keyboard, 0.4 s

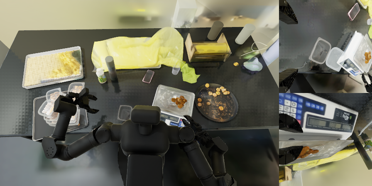R 383 1197 388, -42 41 81, 15 -85 51, 34. L -318 1115 464, 67 74 8, 29 -16 -94, 105. Camera 1327, 1 89 46, 100 -1 0

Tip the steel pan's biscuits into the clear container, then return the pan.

R> a13 f12 w28 x17
